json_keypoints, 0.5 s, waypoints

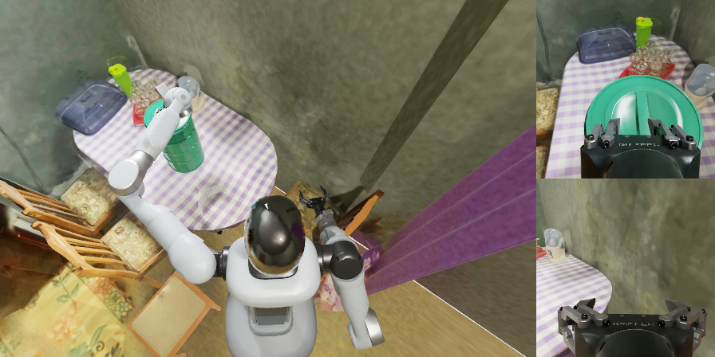R 415 -216 226, 95 16 -27, 16 -99 -3, 102. L 728 455 447, 50 46 -74, 68 -73 1, 43. Camera -190 29 1470, 47 -3 -88, -5 -100 1
{"right": {"points": [301.5, -234.8, 258.6, 405.7, -155.5, 227.6, 425.0, -275.7, 224.3]}, "left": {"points": [668.4, 399.9, 534.9, 749.6, 432.1, 446.8, 706.6, 477.9, 446.4]}}

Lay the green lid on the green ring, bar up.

{"left": {"points": [592.7, 379.2, 538.8, 683.8, 403.4, 458.1, 647.8, 455.9, 458.3]}}
